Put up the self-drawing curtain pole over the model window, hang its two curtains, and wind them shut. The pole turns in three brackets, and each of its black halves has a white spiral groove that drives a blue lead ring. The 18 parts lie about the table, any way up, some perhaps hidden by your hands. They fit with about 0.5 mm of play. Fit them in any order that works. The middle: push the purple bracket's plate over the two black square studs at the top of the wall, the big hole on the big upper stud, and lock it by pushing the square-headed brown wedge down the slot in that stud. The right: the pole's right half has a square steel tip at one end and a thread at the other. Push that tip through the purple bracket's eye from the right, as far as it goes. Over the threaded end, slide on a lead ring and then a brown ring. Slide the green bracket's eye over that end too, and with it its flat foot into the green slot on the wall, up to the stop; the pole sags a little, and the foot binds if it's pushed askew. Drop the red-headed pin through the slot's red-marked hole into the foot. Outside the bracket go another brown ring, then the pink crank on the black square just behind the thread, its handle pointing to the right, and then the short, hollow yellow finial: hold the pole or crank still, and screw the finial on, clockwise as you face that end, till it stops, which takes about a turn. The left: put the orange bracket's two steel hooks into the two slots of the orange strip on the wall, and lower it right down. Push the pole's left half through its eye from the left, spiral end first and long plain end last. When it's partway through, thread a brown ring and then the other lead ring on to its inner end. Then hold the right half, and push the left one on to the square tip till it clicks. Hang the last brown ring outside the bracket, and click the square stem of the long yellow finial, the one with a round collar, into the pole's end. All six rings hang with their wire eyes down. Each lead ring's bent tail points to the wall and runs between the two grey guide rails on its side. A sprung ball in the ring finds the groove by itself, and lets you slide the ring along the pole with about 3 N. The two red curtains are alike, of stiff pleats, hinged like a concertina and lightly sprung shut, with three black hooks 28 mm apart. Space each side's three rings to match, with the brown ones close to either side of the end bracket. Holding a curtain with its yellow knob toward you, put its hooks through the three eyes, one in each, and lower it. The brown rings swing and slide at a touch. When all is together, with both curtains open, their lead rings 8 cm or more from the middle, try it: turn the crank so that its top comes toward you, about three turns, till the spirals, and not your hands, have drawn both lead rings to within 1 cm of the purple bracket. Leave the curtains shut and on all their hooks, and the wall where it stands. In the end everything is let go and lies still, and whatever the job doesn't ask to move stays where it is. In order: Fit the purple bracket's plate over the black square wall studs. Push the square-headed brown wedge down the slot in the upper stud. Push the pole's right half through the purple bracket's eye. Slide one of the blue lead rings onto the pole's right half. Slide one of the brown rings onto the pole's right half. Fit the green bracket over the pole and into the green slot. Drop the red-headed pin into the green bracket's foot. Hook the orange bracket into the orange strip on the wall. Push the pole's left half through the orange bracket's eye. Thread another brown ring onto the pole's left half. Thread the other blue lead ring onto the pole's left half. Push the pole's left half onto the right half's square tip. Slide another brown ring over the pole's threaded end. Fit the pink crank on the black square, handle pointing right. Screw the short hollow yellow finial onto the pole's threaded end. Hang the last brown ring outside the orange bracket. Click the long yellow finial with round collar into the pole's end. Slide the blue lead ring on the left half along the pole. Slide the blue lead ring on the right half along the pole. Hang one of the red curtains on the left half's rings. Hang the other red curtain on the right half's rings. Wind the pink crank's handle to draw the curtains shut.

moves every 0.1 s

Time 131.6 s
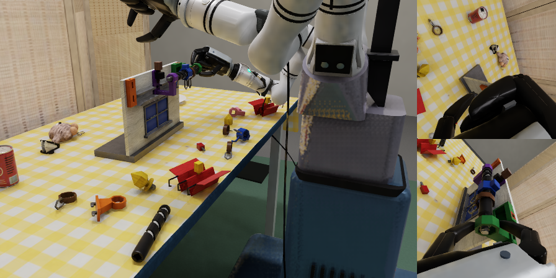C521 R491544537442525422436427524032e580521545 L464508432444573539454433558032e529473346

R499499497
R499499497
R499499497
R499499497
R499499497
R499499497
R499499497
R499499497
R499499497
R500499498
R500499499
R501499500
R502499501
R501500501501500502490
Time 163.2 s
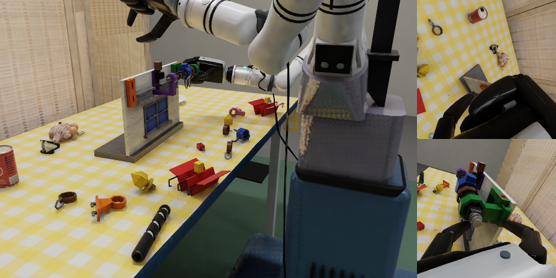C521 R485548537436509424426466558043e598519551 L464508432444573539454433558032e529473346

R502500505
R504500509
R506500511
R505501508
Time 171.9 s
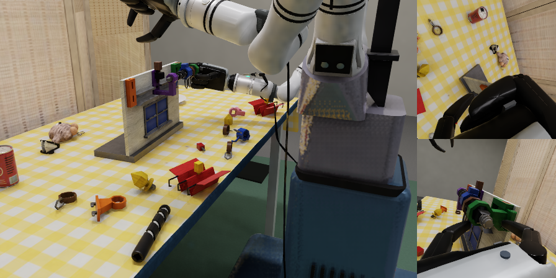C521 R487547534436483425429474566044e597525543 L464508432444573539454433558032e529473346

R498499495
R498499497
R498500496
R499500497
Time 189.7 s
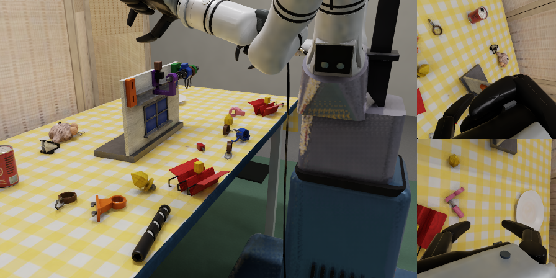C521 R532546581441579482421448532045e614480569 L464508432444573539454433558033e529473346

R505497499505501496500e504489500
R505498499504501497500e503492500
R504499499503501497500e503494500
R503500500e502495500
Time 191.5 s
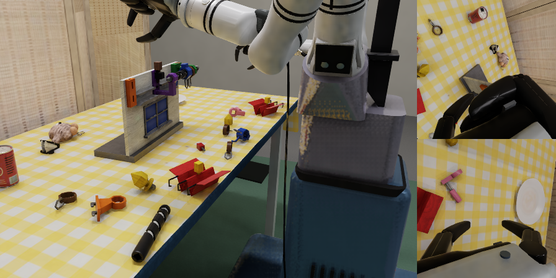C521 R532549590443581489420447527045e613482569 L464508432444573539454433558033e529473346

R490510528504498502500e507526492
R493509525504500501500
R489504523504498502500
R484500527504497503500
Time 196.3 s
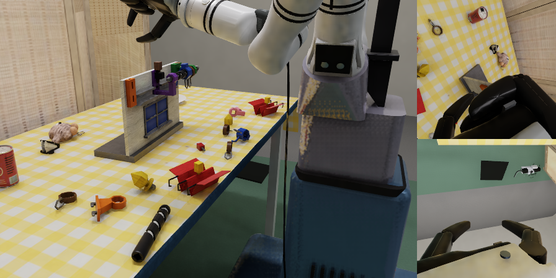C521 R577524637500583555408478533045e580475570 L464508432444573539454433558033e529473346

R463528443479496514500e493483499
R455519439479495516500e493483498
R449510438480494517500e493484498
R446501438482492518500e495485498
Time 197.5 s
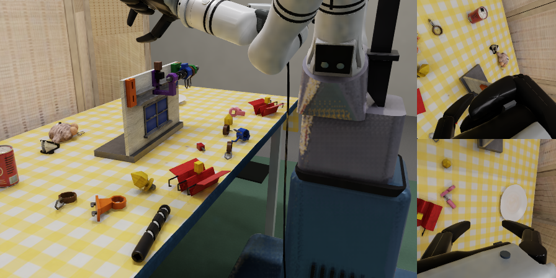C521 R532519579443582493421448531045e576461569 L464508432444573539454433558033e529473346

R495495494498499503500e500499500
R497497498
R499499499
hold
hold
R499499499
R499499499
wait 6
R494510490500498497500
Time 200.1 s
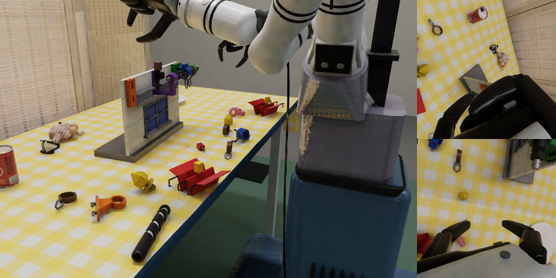C521 R518543555463590477408467520045e567467566 L464508432444573539454433558033e529473346

R491523480498496493500
R490527475498495493500
R494518484499497495500
R494518484498497495493
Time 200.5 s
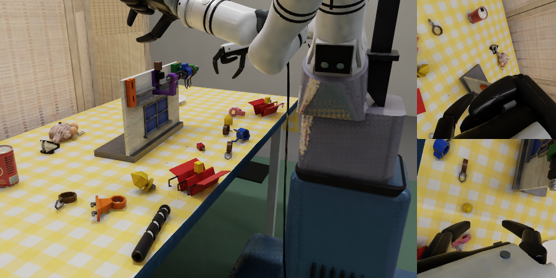C521 R514551547472592473404475515044e562470563 L464508432444573539454433558033e529473346

R492523480498496494493
R491527475497495493500
R494518484498496495500
R494518484498496495500
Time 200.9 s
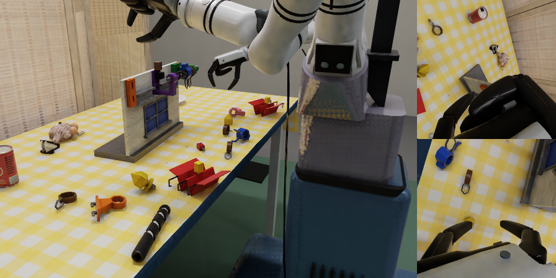C521 R511560539480593469402483510040e557472559 L464508432444573539454433558033e529473346

R492524481498496494500
R491527476497495492500
R494518484498497495500
R492517485497496495495
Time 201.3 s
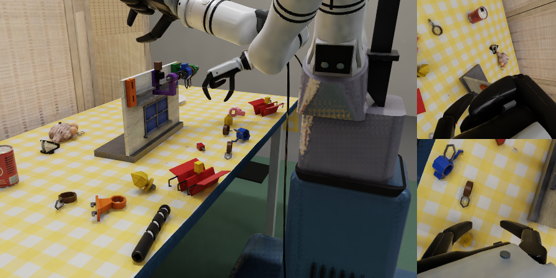C521 R507568531490593464401491505038e552474555 L464508432444573539454433558033e529473346

R490523481496495493495
R488525477496494493500
R493518484497496495500
R492515483498495495500
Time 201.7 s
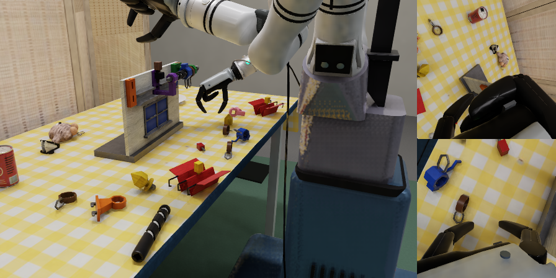C521 R503576523500591458400499498035e548476551 L464508432444573539454433558033e529473346

R489517477497494493500
R487519471496493493500
R492513482498496495500
R494508479499496495500
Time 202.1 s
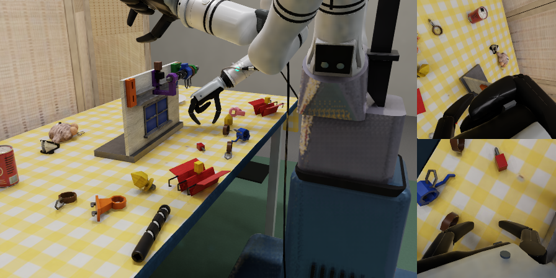C521 R498582514510589455401507491035e544477545 L464508432444573539454433558033e529473346

R491506472498495495500
R490506467498494495500
R494505478499496496500
R496502481500497497500
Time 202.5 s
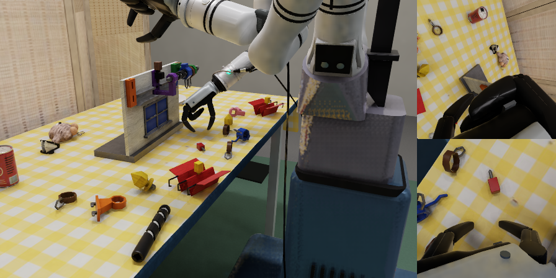C521 R495583503518587454402512484035e540476539 L464508432444573539454433558033e529473346

R496500483500497497500
R496498482499497497500
R497499487500498498500
R498500490500498498500
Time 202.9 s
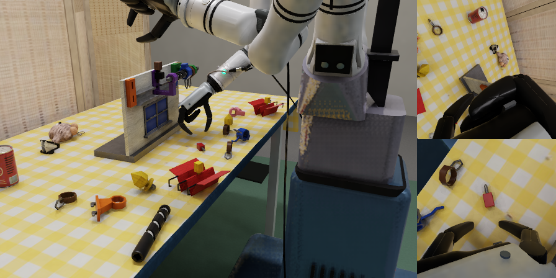C521 R493583497522586454403515481035e538474535 L464508432444573539454433558033e529473346

R499500492
R499500493
R499500492500499499500
R500500492
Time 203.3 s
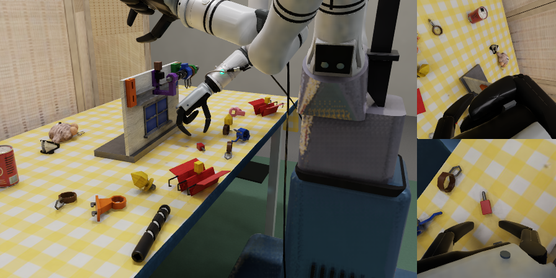C521 R492582494524586454403516479035e537473533 L464508432444573539454433558033e529473346

R499500493500498499500
R500501496
hold
hold
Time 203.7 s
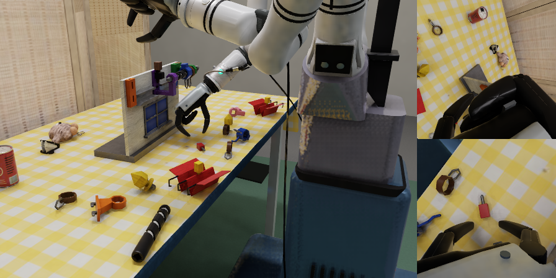C521 R492582493525585454404516478035e537473532 L464508432444573539454433558033e529473346

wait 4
R502507496
R505514492
R506516492
R504515494
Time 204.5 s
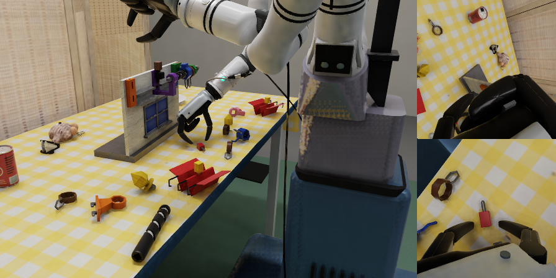C521 R494587489526585454404517477035e536478530 L464508432444573539454433558033e529473346

R503512496
R503509497
R501506499500500500487
R500505501500500500487
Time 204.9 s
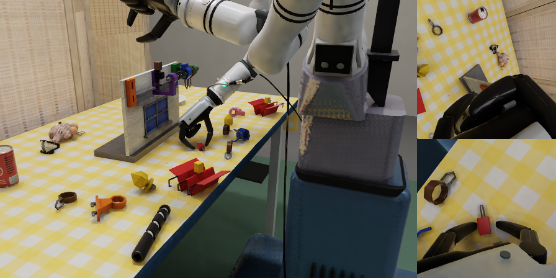C521 R494591487525585454404516477023e536481529 L464508432444573539454433558033e529473346

R501503501501500500477
R502502501501500499481
R501501501500501499488
R501501502500501500488
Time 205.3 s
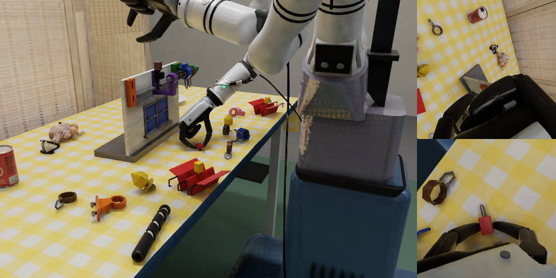C521 R494591487526585454404517477016e536481529 L464508432444573539454433558033e529473346

R501501502500500500488
R501497502
R501494502
R499486502
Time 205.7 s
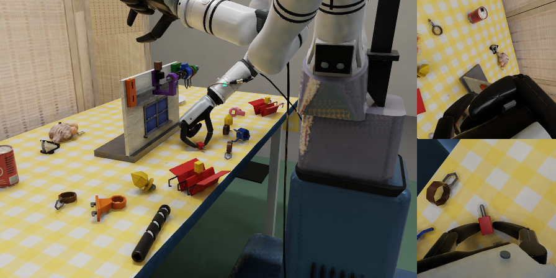C521 R495589487526585454404517477016e536479529 L464508432444573539454433558033e529473346

R499479502
R497475502
R497475502
R498485502
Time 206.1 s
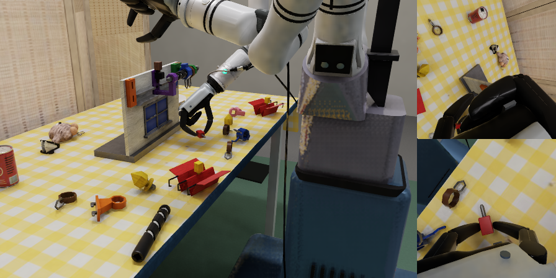C521 R495581487526585454404517477016e535472530 L464508432444573539454433558033e529473346

R499495501
hold
R499499501
R499499501
R499499501
R499499501
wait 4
R510488505501495506490
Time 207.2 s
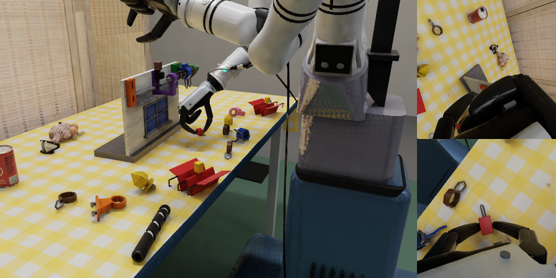C521 R495579488525586455404515476015e536470531 L464508432444573539454433558033e529473346

R519477510502490512490
R523473515502489513490
R522471515502489514490
R518470516502489514490
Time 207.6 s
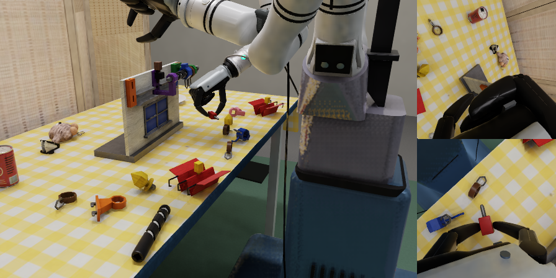C521 R504568493514591462408498460015e540467540 L464508432444573539454433558033e529473346

R516470517501489513490
R512469521501489514490
R509469523502489514490
R501468526503489514490
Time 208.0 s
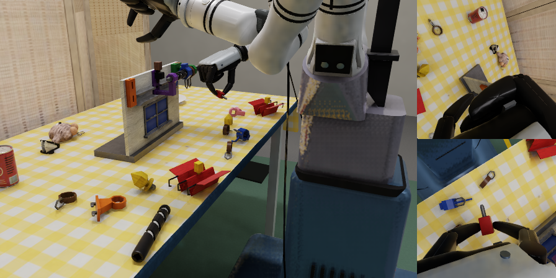C521 R508554501502594465418481445015e546462548 L464508432444573539454433558033e529473346

R496467529504489514490
R490468531506490515490
R486469531507492516490
R482472527508495516490
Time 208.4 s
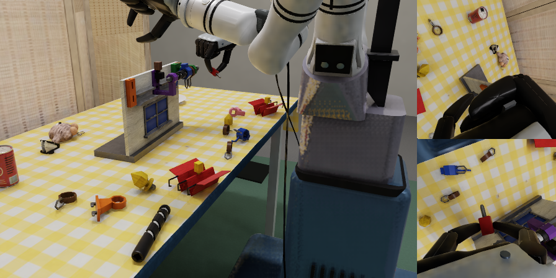C521 R503541513484595473432469433015e551456552 L464508432444573539454433558033e529473346

R480475525509497515490
R480479520510500514490
R479483518511503514490
R479486512510505513490
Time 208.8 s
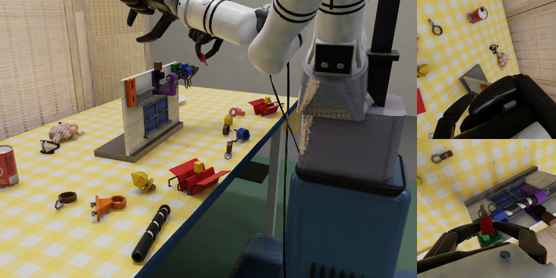C521 R494533521464592489438467429015e553452553 L464508432444573539454433558033e529473346

R480488511510506513490
R482491509510507511490
R483493508510508510490
R484496505511509509490
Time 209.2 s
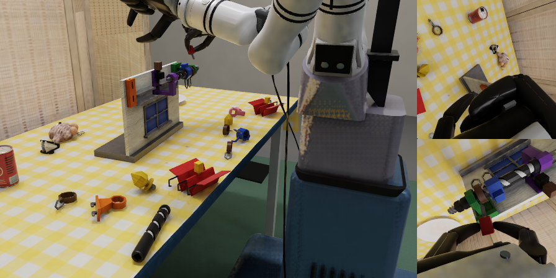C521 R486528526447584510436469430015e552453552 L464508432444573539454433558033e529473346

R485497504511509509490
R487498503510509508490
R488500504510510507490
R490500503510511506490
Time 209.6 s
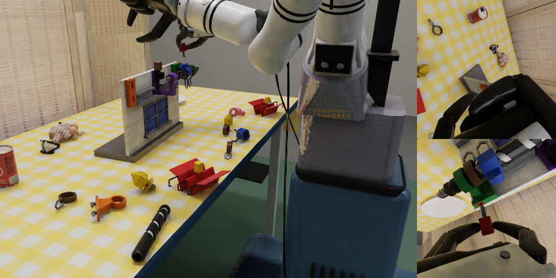C521 R480527529440573533430473434015e549457549 L464508432444573539454433558033e529473346

R492500502510511506490
R493499502510511506490
R494500503510512505490
R495499503510512504490
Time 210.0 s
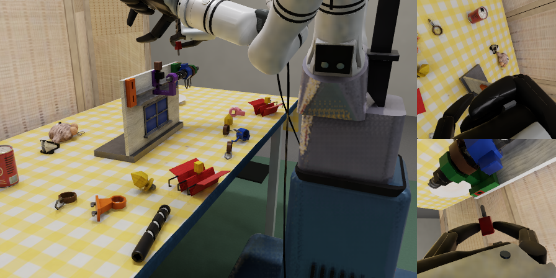C521 R477526532442560556421478442015e544463545 L464508432444573539454433558033e529473346

R496499503510512504490
R498503501506508503490
R499508499502504501490
R500508500502502501490
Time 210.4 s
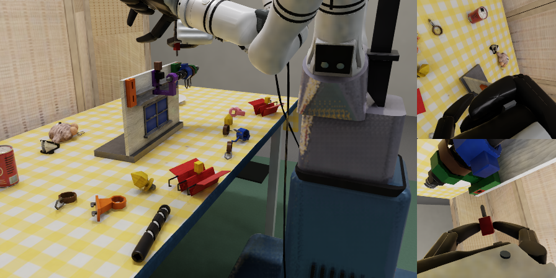C521 R476527533446552566417480449015e540469540 L464508432444573539454433558033e529473346

R500508500502502501490
R500509501502503500490
R500506500
R500503500
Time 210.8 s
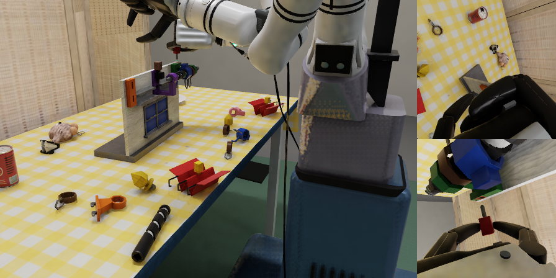C521 R476529533448550569415481451015e540472539 L464508432444573539454433558033e529473346

hold
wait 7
R500503499
R501505499
R501505499
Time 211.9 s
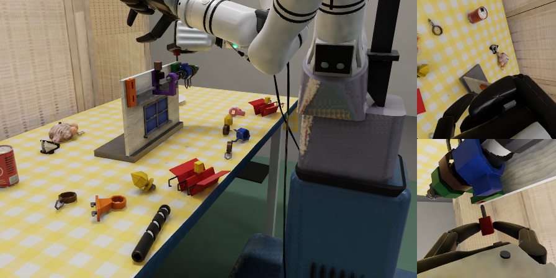C521 R476531533448551569415481451015e540474539 L464508432444573539454433558033e529473346

R500504499
R500504500
R500504500
R500504500
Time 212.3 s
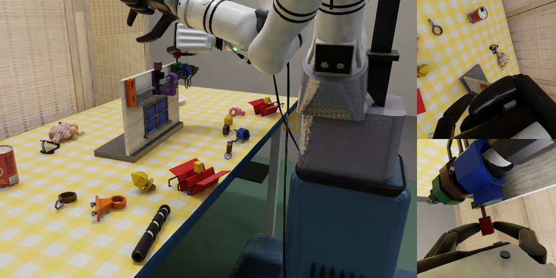C521 R476532532448551569415480451015e540475539 L464508432444573539454433558033e529473346

R500504500
R500504500
R500504500
R501503500
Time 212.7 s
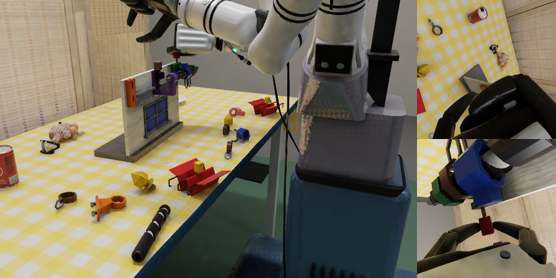C521 R476532532448550569415479451015e540476538 L464508432444573539454433558033e529473346

R501503500
R501503500
R501503500
R501503500
hold
R500503501
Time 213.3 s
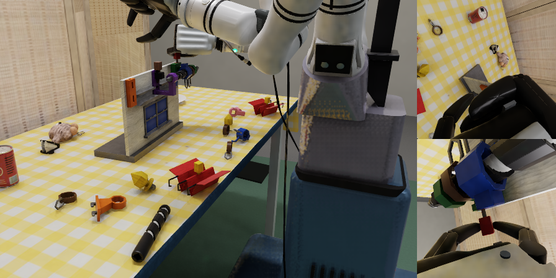C521 R476533532448550569415480451015e540477538 L464508432444573539454433558033e529473346

R500504501
R500504500
R500504500
R500505500
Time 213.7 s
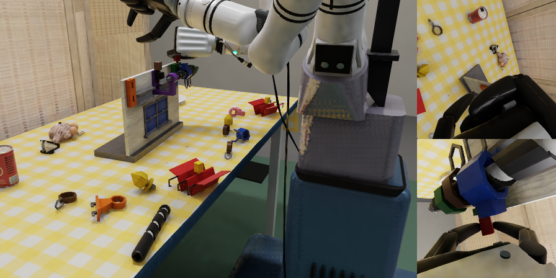C521 R476535532448550569415480451015e540478538 L464508432444573539454433558033e529473346

R500505500
R500503500
hold
hold
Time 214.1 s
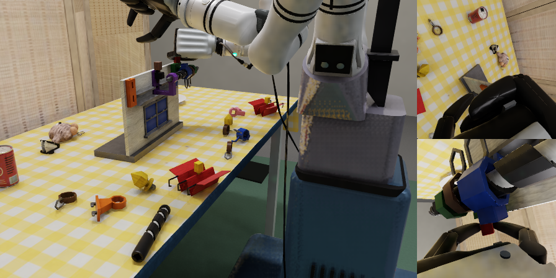C521 R476536532448550569415480451015e540479538 L464508432444573539454433558033e529473346

hold
R500500500500500500514
R500500500500500500507
hold
hold
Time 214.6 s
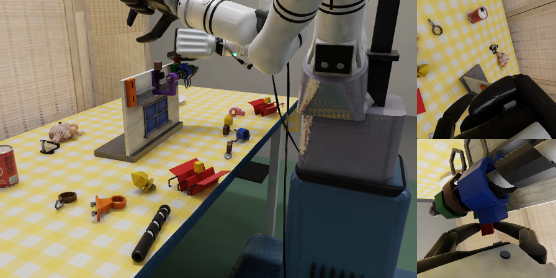C521 R476536532448550569415480451016e540479538 L464508432444573539454433558033e529473346

hold
hold
R501499499500500500515
R502498498500500500515
R501498498500500500509
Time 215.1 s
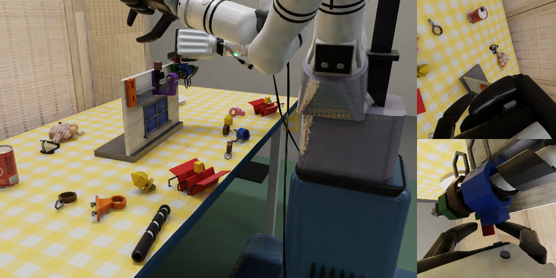C521 R477536532449551569415481451025e540479538 L464508432444573539454433558033e529473346

R499497499
R500491499
R502486498
R505474497
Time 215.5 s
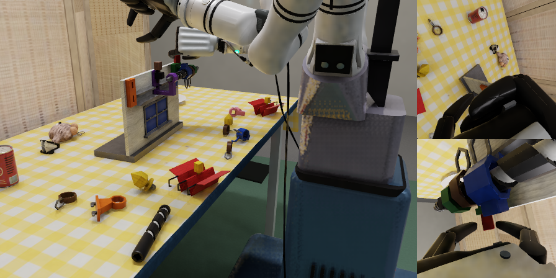C521 R478533531449551569415482450025e539476538 L464508432444573539454433558033e529473346

R508467496
R504476497
R500490500
R499496501e502499504
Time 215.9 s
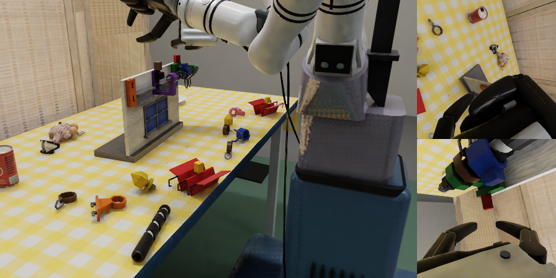C521 R480527530449551569415481451025e539471538 L464508432444573539454433558033e529473346

R499496500
R499497500
R499497500
R499497500
R499497500
R499497500
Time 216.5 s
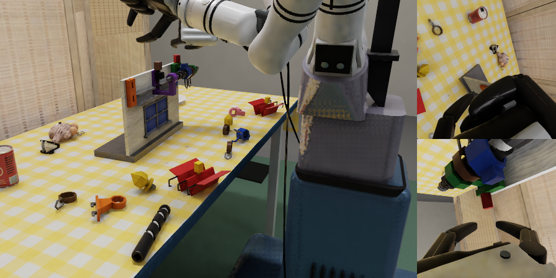C521 R480527530449551569415481451025e540471539 L464508432444573539454433558033e529473346

R500498500
hold
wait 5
L497515496498498497500
L494529493496496493500
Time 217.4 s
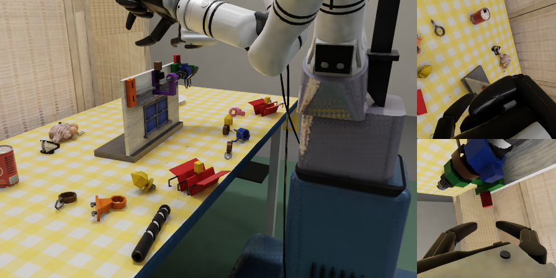C521 R480526530448551569415481451026e540471539 L463512431446575537451436559033e529474346

L494535492496495492500
L495533493496495493507
L495535492496495492507
L495533493497495492500
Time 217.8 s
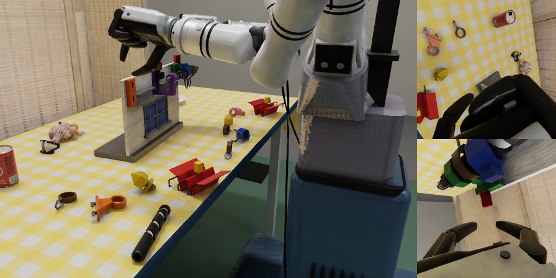C521 R480526530448551569415481451026e540471539 L461526427452583528440445558034e528480347

L495533493496495493506
L496534493496495492506
L496534493496495492505
L496534493496495493507
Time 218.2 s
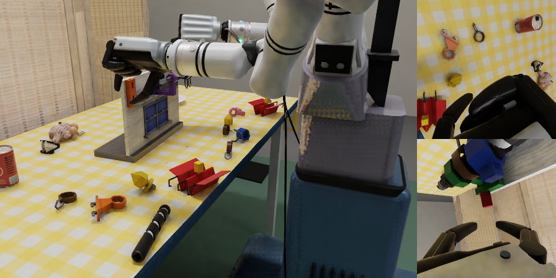C521 R480526530448551569415481451026e540471539 L459539423459589519430456556037e527485349

L497535492497495492507
L498534492497495492506e491510507
L497533492496495493506e490510508
L496533492496495493506
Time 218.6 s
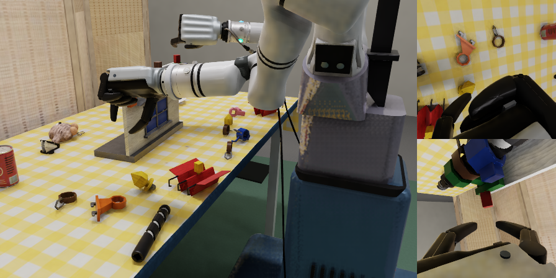C521 R480526530448551569415481451026e540471539 L457553419467594511422467553041e524490352

L497533492496495493505
L498533492496495493500
L498534493496495492500
L498531493497496493500
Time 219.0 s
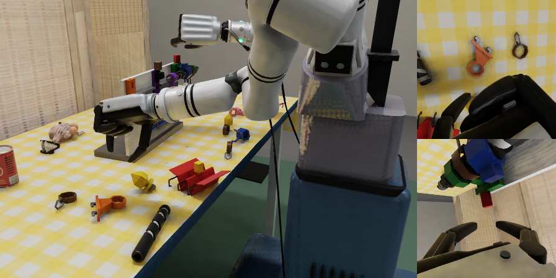C521 R480526530448551569415481451026e540471539 L456567415477597503415479548041e522495355

L498518497498498496500
L499515497498497497500
L499516497498497496500
L499516496499497496500
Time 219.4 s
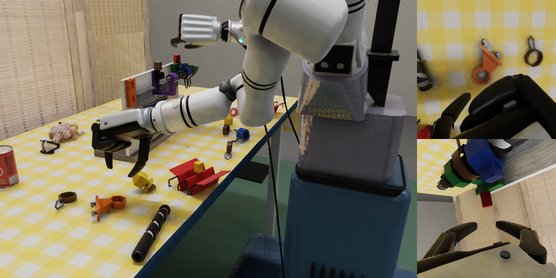C521 R480526530448551569415481451026e540471539 L456574413482598499412485545041e520498357

L499512497499498497500
L500510499
L499508499499499499500
L499507499499499498500
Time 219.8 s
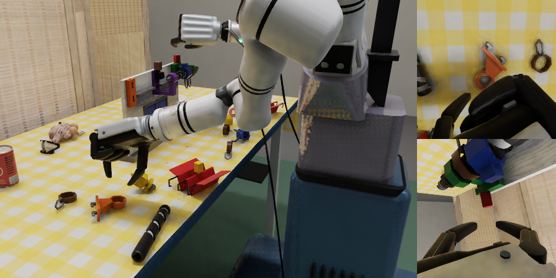C521 R480526530448551569415481451026e540471539 L456578412485599497411488543041e520499358

L500507499
L499507499499499499500
L500507499499499498500
L500503500
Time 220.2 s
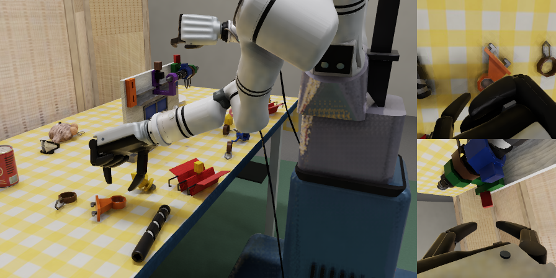C521 R480526530448551569415481451026e540471539 L456581412488599496410490542042e519500359

hold
hold
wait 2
L499508500
L498516500
